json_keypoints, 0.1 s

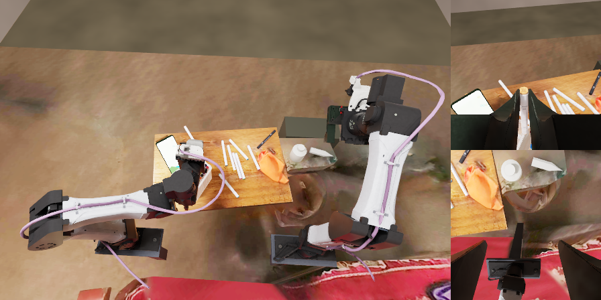R 276 -358 320, 49 0 -87, -1 -100 -1, 87. L 256 75 273, 100 -5 0, -5 -100 -5, 9. Camera -116 -26 954, 47 2 -88, 5 -100 1
{"right": {"points": [216.5, -358.4, 424.2, 275.9, -304.3, 320.3, 275.3, -411.3, 319.3]}, "left": {"points": [135.8, 81.9, 273.3, 254.8, 60.7, 272.3, 256.4, 90.0, 273.9]}}

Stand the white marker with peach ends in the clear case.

{"right": {"points": [216.6, -358.3, 424.3, 276.0, -304.3, 320.4, 275.4, -411.3, 319.4]}, "left": {"points": [132.5, 80.5, 269.1, 251.8, 64.0, 268.4, 252.9, 84.0, 269.4]}}
